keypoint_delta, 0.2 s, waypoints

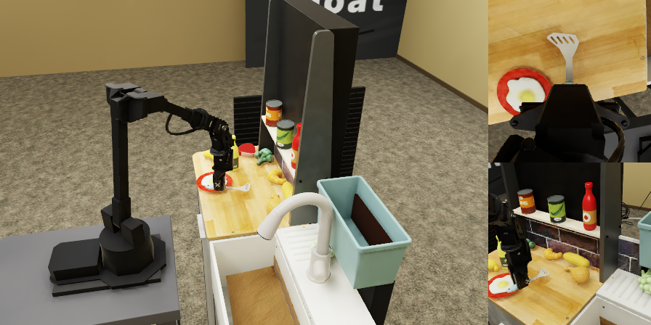R -66 609 880, -1 100 -1, -5 -1 -100, 16. Camera 661, 0 53 85, 100 1 0

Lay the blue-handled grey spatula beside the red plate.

R499515487497500483503501515
